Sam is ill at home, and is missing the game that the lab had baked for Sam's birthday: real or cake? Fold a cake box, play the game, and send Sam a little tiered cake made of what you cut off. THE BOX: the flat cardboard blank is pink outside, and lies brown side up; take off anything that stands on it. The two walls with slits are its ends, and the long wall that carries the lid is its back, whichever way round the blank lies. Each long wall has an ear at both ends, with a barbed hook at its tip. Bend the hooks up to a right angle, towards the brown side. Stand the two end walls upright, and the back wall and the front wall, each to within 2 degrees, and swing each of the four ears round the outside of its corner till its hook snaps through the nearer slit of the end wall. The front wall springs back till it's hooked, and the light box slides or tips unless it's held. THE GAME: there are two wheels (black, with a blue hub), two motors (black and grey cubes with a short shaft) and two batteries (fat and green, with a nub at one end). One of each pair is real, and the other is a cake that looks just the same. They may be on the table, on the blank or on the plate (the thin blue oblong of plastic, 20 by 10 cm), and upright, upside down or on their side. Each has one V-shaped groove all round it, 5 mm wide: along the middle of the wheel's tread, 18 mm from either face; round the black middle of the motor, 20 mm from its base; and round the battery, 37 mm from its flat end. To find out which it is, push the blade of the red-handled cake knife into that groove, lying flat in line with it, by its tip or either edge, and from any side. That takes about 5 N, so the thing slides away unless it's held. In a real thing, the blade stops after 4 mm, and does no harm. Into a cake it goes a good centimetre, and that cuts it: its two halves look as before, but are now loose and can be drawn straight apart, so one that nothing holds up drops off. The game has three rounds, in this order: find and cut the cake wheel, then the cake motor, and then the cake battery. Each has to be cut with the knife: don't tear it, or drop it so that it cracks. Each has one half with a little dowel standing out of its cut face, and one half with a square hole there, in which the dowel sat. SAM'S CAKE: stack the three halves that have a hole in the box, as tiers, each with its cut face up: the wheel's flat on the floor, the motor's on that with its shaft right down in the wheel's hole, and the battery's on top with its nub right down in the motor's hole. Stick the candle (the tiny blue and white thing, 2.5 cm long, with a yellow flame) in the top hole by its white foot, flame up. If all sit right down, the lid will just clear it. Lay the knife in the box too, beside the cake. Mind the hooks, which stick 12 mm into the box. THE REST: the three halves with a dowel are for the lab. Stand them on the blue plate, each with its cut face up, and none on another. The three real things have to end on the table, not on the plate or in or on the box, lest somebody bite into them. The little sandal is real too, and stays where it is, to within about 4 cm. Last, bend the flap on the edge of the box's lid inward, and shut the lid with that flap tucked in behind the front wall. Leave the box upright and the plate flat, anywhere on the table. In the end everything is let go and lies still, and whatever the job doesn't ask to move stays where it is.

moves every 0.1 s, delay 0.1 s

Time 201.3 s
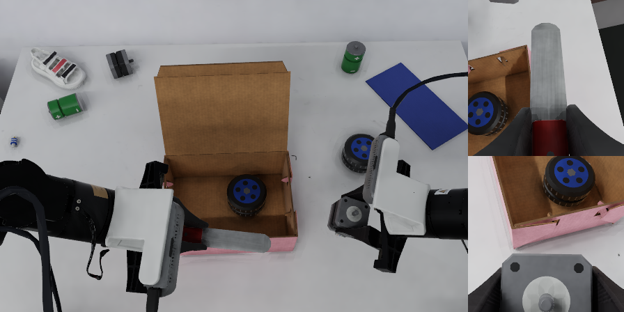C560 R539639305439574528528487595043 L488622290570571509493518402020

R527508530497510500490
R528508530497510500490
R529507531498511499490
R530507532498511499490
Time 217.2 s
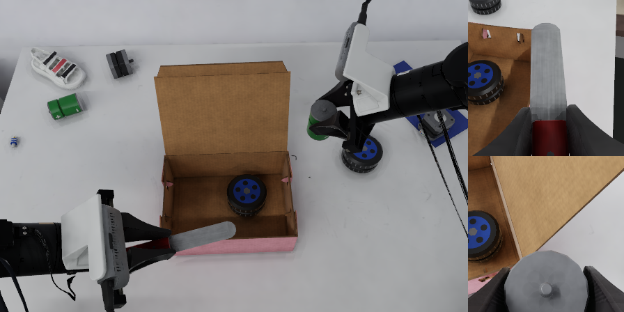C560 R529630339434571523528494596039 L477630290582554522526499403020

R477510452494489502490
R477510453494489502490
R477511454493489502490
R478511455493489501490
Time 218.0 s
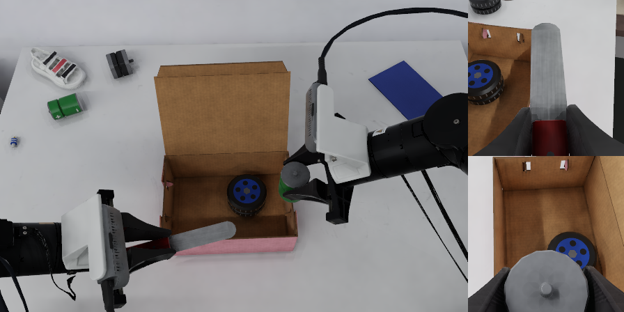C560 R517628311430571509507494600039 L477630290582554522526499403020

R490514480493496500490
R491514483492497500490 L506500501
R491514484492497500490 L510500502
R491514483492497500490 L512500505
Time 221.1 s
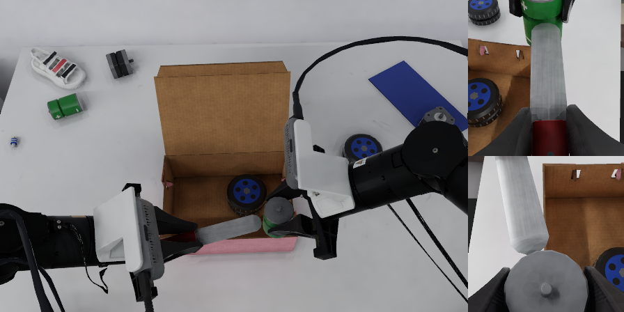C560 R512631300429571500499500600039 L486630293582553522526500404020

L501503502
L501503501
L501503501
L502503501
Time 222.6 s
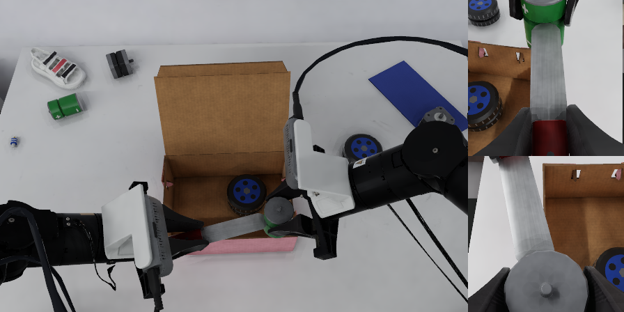C560 R512631300429571500499500600039 L487631293581554522526500404020

R499500499 L505499501
R498498498499500501490 L506498501500499499490
R496497497 L507497501
R495497495498499502490 L508496501
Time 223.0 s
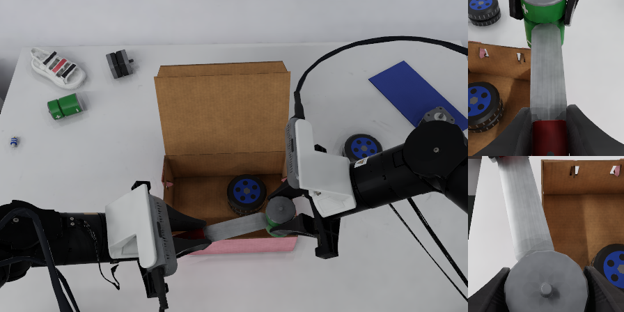C560 R513632301430571500500499600039 L488631294581554523527500404020

R493496493498499503490 L509496500500501498490
R491495492497498504490 L510494500500501497490
R491495491497498504490 L509494499500501497490
R490494490498497504490 L508494499500501497490
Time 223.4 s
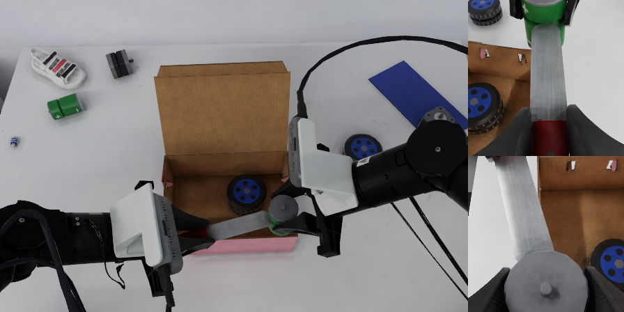C560 R514632302431572501501499600039 L489632294581554523528500404020

R489494490498497504490 L507493498500502497490
R489494489497497504490 L507493498500502498490
R489494489497497504490 L506493498500502498490
R488494489497497504490 L506493498500502498490
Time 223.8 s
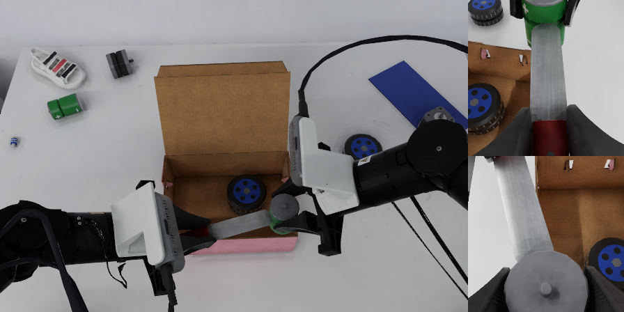C560 R514632302431572502501499600039 L490632295581554524529500404020

R488494488497497504490 L506493497501502498490
R488494488497497504490 L506493498501502498490
R490495490498498503490 L502494497501502498490
R492496492498498502490 L498495496
R493496493498499502490 L494496495501502499490
R495497495499499502490 L491497495
R496497496 L487497494
R498498496 L484498493
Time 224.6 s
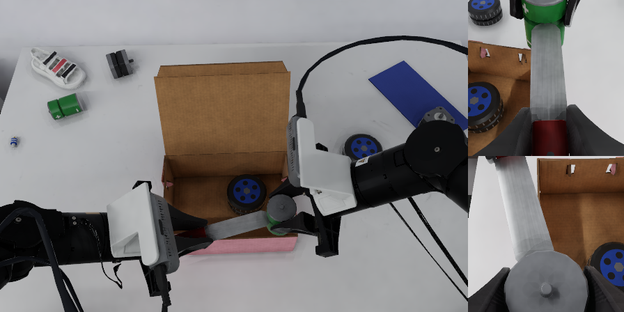C560 R512632301429571501500499600039 L488631294581554523528499404020

R500499497 L474499490
R501500498 L466501487
R510500507500502499490 L467504486503498505490
R519500516500504499490 L473505487505493510490
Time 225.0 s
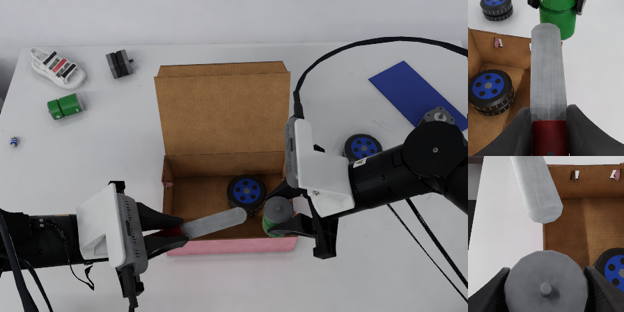C560 R512631301429570500500500600039 L479630294581553527531501405020

R522501523500505499490 L479505493504490510490
R521501528501505499490 L481507500502488508490
R520501529501504500490 L482508505502487507490
R520500529501504500490 L483508507502487507490
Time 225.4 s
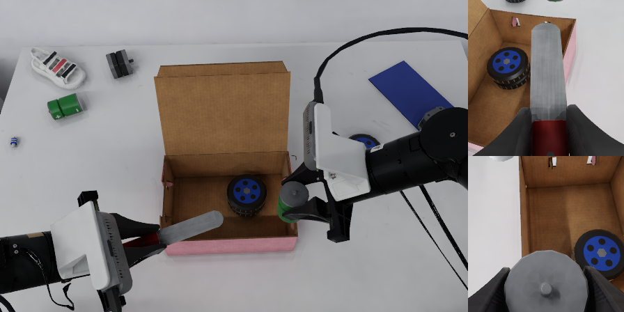C560 R518632308429570504506501600039 L473630292573557537539510408020

R520501533501505500490 L480508510502485507490
R519501537501506500490 L478509514502483508490
R519501538500507500490 L476509517502482508490
R518501540500507500490 L475509521503481507490
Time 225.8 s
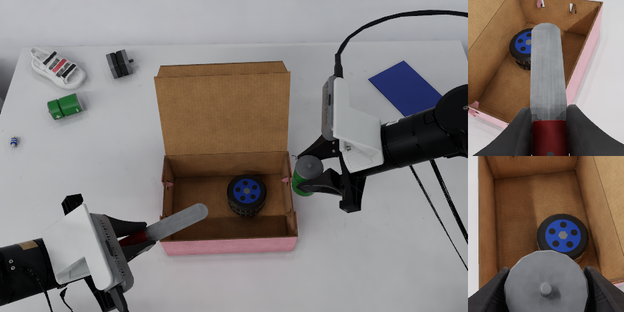C560 R524632319429570508512500599039 L468631293564561547549514414020

R517501540500507500490 L474508524503481507490
R517501539501506500490 L474507526504481506490
R516501540500507500490 L474507528505480506490
R515501541500507500490 L473509531506479505490
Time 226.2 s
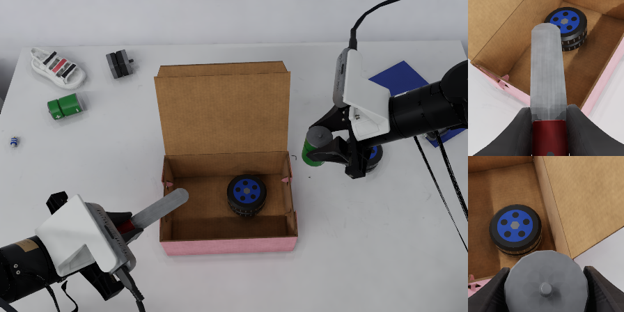C560 R529634332430570514519500598039 L463633298552564557563516424020

R514501540500507500490 L473508532506479505490
R513501540501508500490 L473508535507480504490
R513501541501508500490 L474508537508480503490
R512500541502508500490 L475507538510481503490
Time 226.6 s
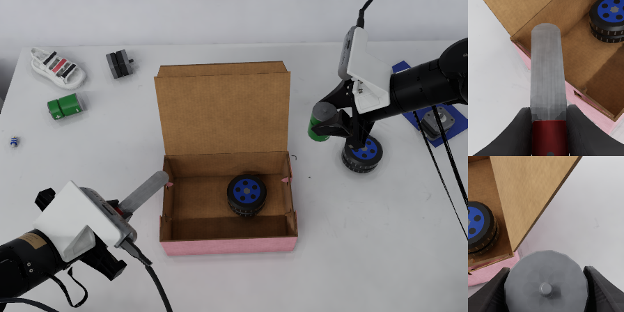C560 R532637346431570517526502597039 L457637305539565565577517438020

R512501543502509499490 L475508539511481502490
R511501544503510499490 L476509541511482502490
R511500544503510499490 L478507541512483502490
R510502543504510500490 L480509542513484501490
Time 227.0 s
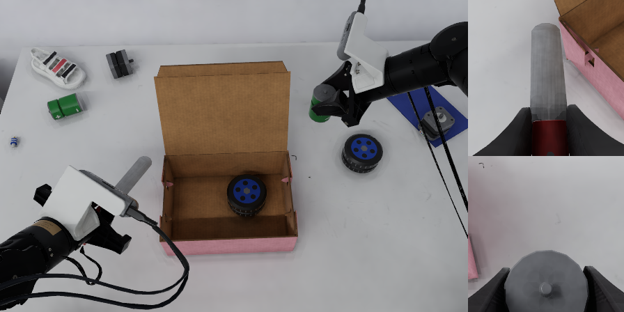C560 R534642359432571521533504594039 L451644314525566571588515454020

R508503542504510500490 L481512543513485500490
R506503542505510500490 L483513543513486499490
R505495531505508500490 L489502533514492501490
R502495527505507500490 L493501531514495497490
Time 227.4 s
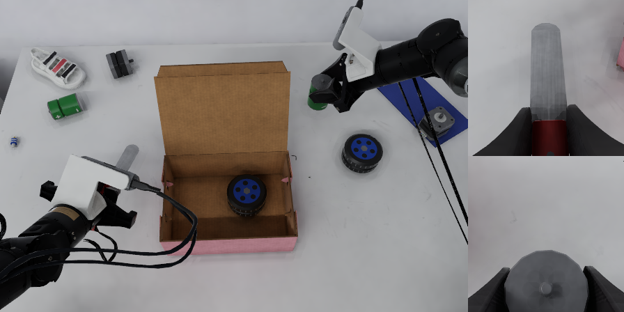C560 R535650370434571525540505591039 L446654324513565575595513473020

R500494524506506500490 L495502530514496494490
R498494524506507499490 L497504529513497491490
R498490520506506500490 L501496525514500493490
R497487518506506500490 L504492521514502493490
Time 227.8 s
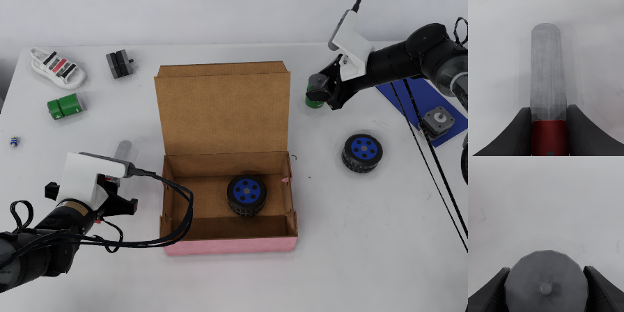C560 R535657376436572527544505589039 L442663330508564576599506484020

R497486516507505500490 L506489519513503493490
R497484516507505500490 L508487517513504493490
R497482514507504500490 L509484515513504495490
R499481512507504500490 L510482514513505497490
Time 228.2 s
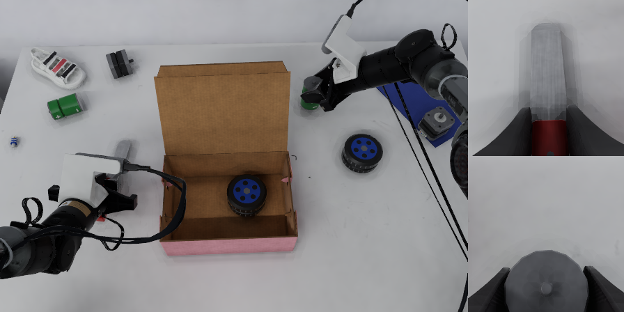C560 R534662378437572529547506588039 L441667332509563577599499489020

R500480510507503500490 L509483513513506499490
R501480510507503500490 L509484512513507500490
R502482509507502500490 L509484512514507500490
R502483508507502500490 L510483511513507500490
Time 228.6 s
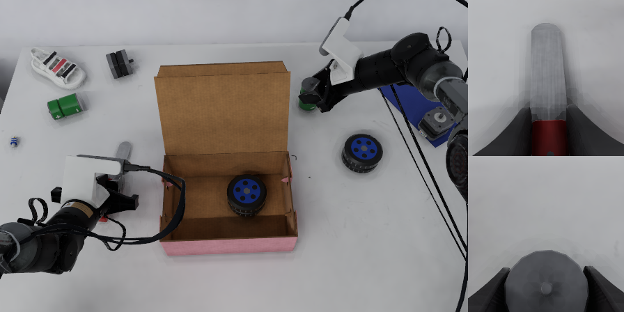C560 R533664379437572530548506587039 L441670333509563577599498490020

R502480507507502500490 L510481509513507499490
R502480506506502500490 L510480508512507500490
R503480506506502499490 L510480507511507500490
R503480506506502499490 L510480506510507500490
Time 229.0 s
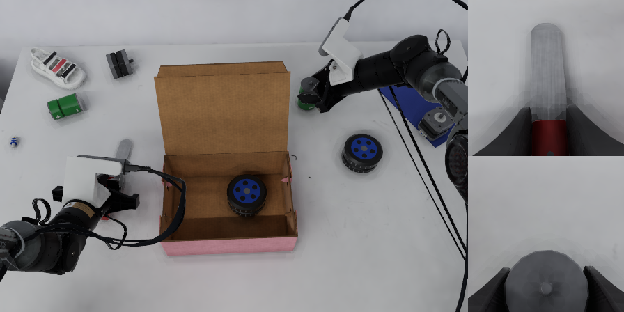C560 R533664380437571531548505587039 L441670334509561579599498490020

R503480505506502499490 L509480506510507500490
R503480505506502499490 L510480506510507500490
R502481505505501499490 L509481506510506500490
R501483504504501500490 L507482507509504499490
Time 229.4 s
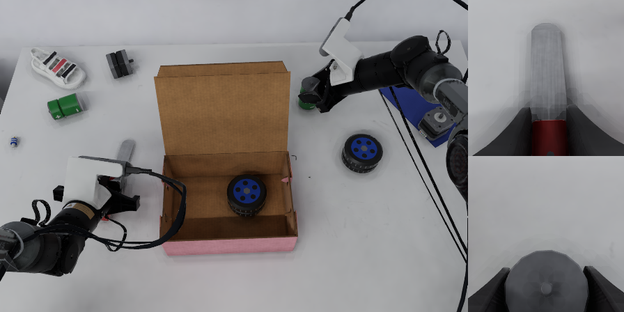C560 R533663380438571533549504587039 L442670334511560579599499487020

R500486503 L505485507508502499490
R501492502 L502490505505501499490
R500496502 L501495503
R500499501 L500498501
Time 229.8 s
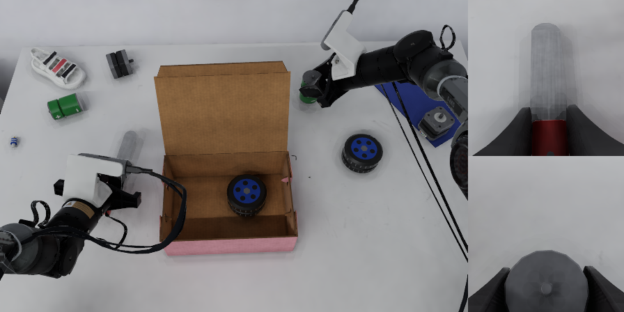C560 R533660381438570535550501587039 L444666335514554583599499484020

hold
hold
R501503501 L500503500
R500506501 L500506500
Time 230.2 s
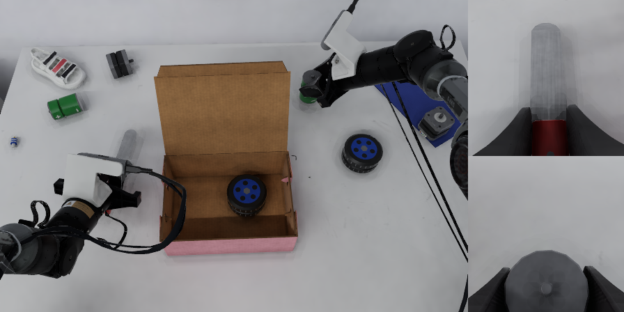C560 R533660381438570535550501587039 L444666336514554583599499484020

R500508501500500499490 L500509500
R500511500 L499513500
R500512499 L499512500
R499514499 L500510499
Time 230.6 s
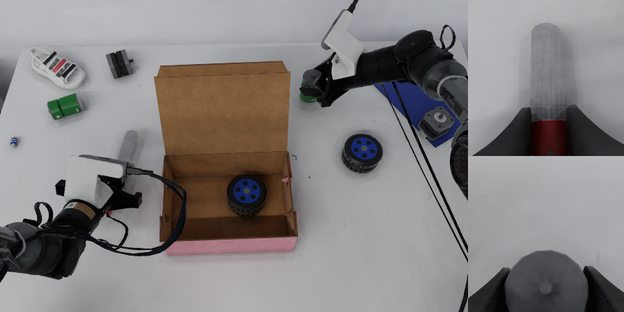C560 R534660381438570536550500587039 L444667336515553584599499484020

R499515498 L500508499
R499515497 L500508499
R499513497 L499507499
R499512497 L499505499
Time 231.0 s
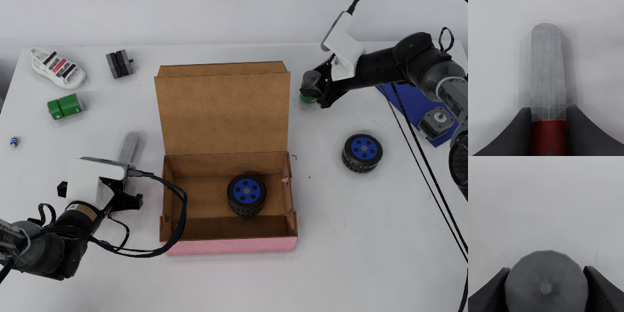C560 R534661382438570536550499587039 L444669336515553584599499484020

R498511497498499500515 L500504499
R499511497498499500515 L500504499
R499510497498499500512 L500504499
R499509497 L499504499
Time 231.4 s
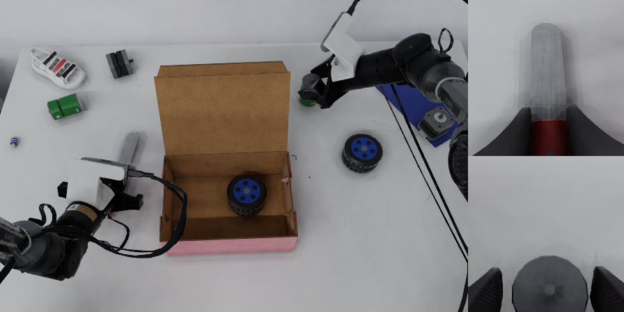C560 R534662382438570536550499587052 L444669336515553584599499484020

R499507497 L499503499
R499505498 L500503499
R500503499 L500503499
L500503499
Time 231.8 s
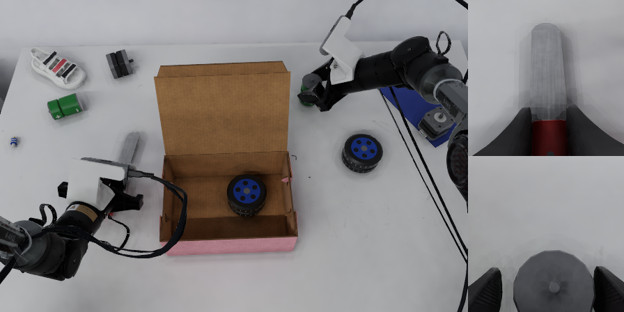C560 R534663381438570535550500587052 L444669336515553584599499484020

L499503499
L499503499
R503492497 L499503499
R506487496 L500503499
R507483495 L500502499
R507483496 L499502499
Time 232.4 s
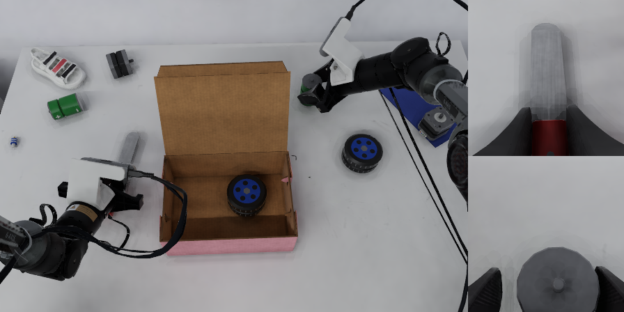C560 R534663381438570535550500587052 L444669336515553584599499484020

R508484496 L499503499
R507486496 L500503499
R507486495 L500502499
R507486495 L499502499
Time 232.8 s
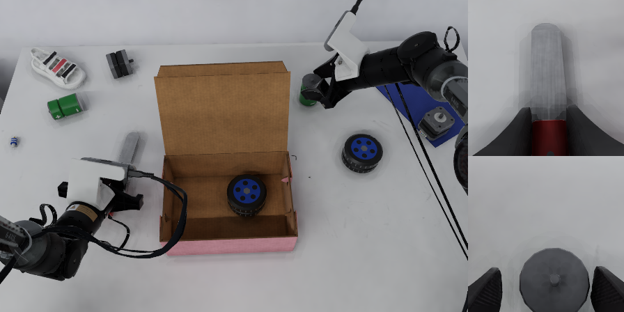C560 R535659381438570535550500587052 L444669336515553584599499484020

R508486495 L499502499
R508487496 L500502499
R507489496 L500502499
R506492497 L500502499
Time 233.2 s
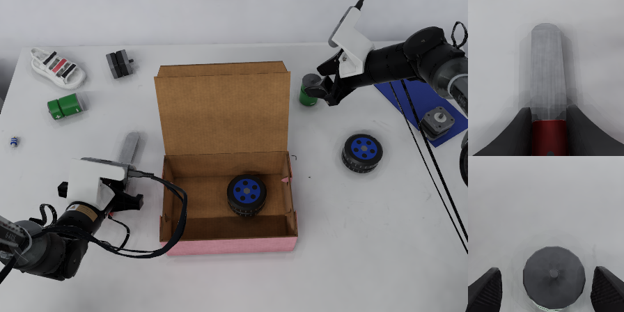C560 R536656380438570535550500587052 L444669336515553584599499484020

R504494497 L499502499
R504495498 L499502499
R504495498 L500502499
R504495498 L500502499
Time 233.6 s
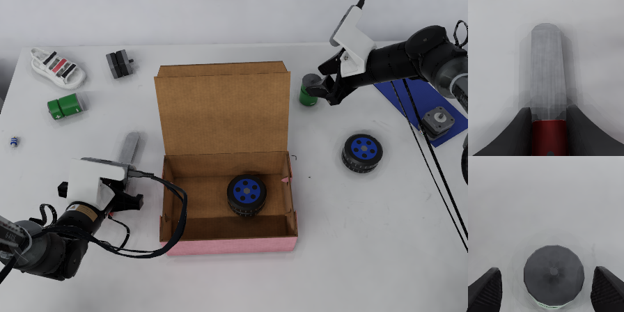C560 R537656380438570535549500587052 L444669336515553584599499484020

R503495499 L500502499
R502497499 L500502499
L500502499
hold
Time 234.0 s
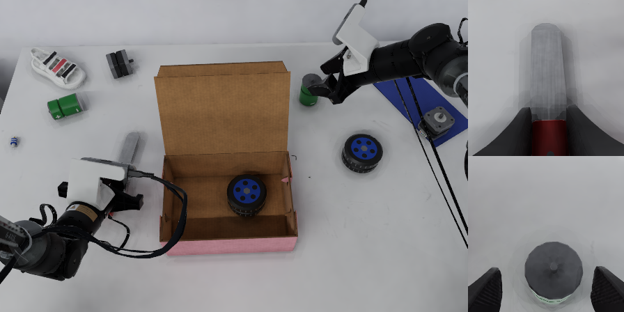C560 R537655379438570535550501587052 L444669336515553584599499484020

L499502499
L500502499
L500500499
L500499499
L499498499
L499497499
L500497499499500500515
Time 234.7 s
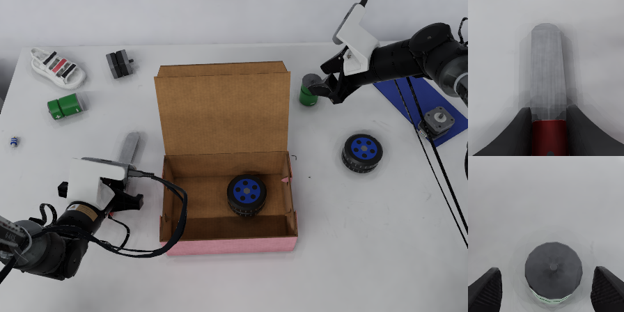C560 R537654379438570535550501587052 L444669336515553583599499484020

L500497499500500500515
L501496500501500500511
L501492502
L501492502503500500500
